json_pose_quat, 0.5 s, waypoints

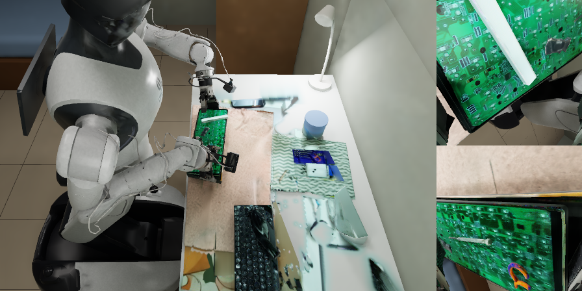R 288 51 56, 40 43 -81, -22 -81 -54, 120. L 259 323 61, 12 -67 -73, -27 -73 63, 120. Camera 290 -731 1116, 1 64 -77, 100 0 1
{"right": {"position": [0.288, 0.051, 0.056], "rotation": [0.258, -0.937, 0.165, -0.168], "gripper": 0.120}, "left": {"position": [0.259, 0.323, 0.061], "rotation": [0.351, 0.925, -0.104, 0.105], "gripper": 0.120}}

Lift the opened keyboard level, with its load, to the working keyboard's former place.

{"right": {"position": [0.285, 0.064, 0.073], "rotation": [0.274, -0.935, 0.156, -0.162]}, "left": {"position": [0.258, 0.312, 0.074], "rotation": [0.365, 0.918, -0.110, 0.109]}}
